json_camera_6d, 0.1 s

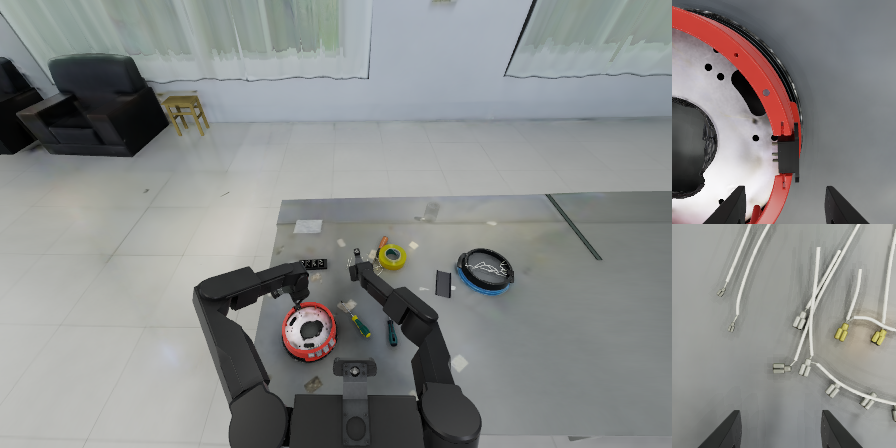R 108 241 1302, -5 31 95, 98 -16 11, 39. L -167 312 1127, -16 77 62, -51 -60 61, 39. Camera 1158, -2 -69 -72
{"right": {"position": [0.108, 0.241, 1.302], "rotation": [-0.184, -0.937, 0.297, 0.981, -0.159, 0.106], "gripper": 0.039}, "left": {"position": [-0.167, 0.312, 1.127], "rotation": [-0.845, 0.220, -0.487, -0.510, -0.604, 0.612], "gripper": 0.039}}

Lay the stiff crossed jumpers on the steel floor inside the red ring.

{"right": {"position": [0.108, 0.241, 1.303], "rotation": [-0.185, -0.937, 0.297, 0.981, -0.160, 0.106], "gripper": 0.039}, "left": {"position": [-0.169, 0.311, 1.126], "rotation": [-0.846, 0.219, -0.486, -0.508, -0.606, 0.612], "gripper": 0.040}}
